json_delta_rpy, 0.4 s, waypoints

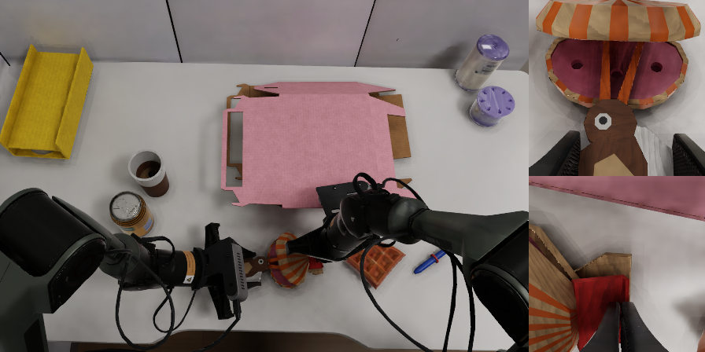R 222 -105 30, -3 18 -98, 18 -97 -18, 0. L 193 22 27, 13 -75 -65, -98 -19 2, 48. Camera 10 5 863, 40 -1 -91, 0 -100 1

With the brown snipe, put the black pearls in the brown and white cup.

{"right": {"position": {"x": -0.9, "y": 4.2, "z": 44.4}, "rotation": {"roll": -0.6, "pitch": 0.0, "yaw": 0.2}}, "left": {"grip": 0.47}}
